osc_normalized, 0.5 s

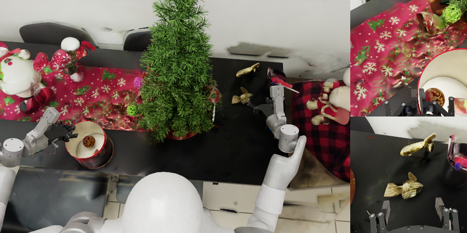R 572 -318 160, 79 23 -57, 28 -96 0, 71. L 382 419 165, 63 -43 -65, -56 -83 0, 4. Camera 20 -4 1299, 37 2 -93, 10 -100 2

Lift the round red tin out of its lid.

[0.000, 0.000, 0.000, 0.000, 0.000, 0.000, -1.00, -0.003, -0.001, 0.074, 0.000, 0.000, 0.000, 1.00]
